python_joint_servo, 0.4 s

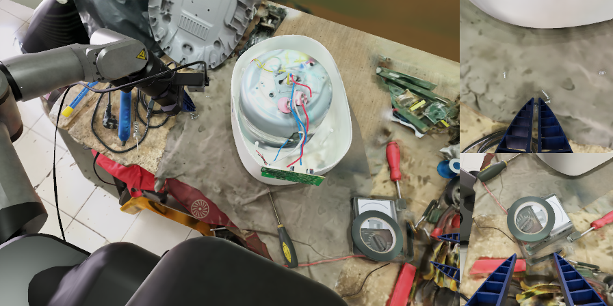R joints 49 -126 -13 -75 8 -72 -36, 309 -416 133, 5 57 -82, 100 -9 0, 54. L joints -76 77 -86 -81 -60 -50 -32, 452 264 33, 16 -39 -91, -92 -40 1, 6. Camera 134 4 769, 30 13 -95, 39 -92 0
right.servo_j([0.856, -2.205, -0.229, -1.308, 0.143, -1.262, -0.632])
right.gripper.move(0.054)
left.servo_j([-1.328, 1.345, -1.501, -1.422, -1.045, -0.873, -0.567])
left.gripper.move(0.006)

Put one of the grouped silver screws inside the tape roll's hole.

right.gripper.move(0.055)
left.servo_j([-1.333, 1.368, -1.507, -1.477, -1.068, -0.859, -0.592])
left.gripper.move(0.000)
